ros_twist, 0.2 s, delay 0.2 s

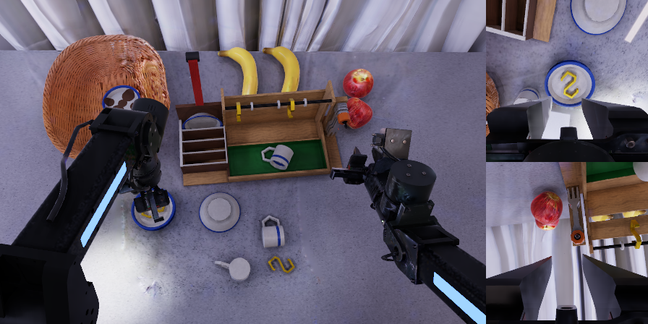R 433 -257 169, 86 -6 -50, 13 99 10, 34. L 403 175 114, -3 10 -99, -96 -26 1, 40. Camera 156 18 804, 40 -5 -92, -9 -100 1

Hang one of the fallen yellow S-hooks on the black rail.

right_twist: {linear: {x: -0.142, y: -0.026, z: 0.050}, angular: {x: 0.26, y: -0.07, z: -0.37}}
right_gripper: {position: 0.035}
left_twist: {linear: {x: 0.001, y: 0.008, z: -0.047}, angular: {x: 0.09, y: -0.01, z: 0.06}}
left_gripper: {position: 0.042}
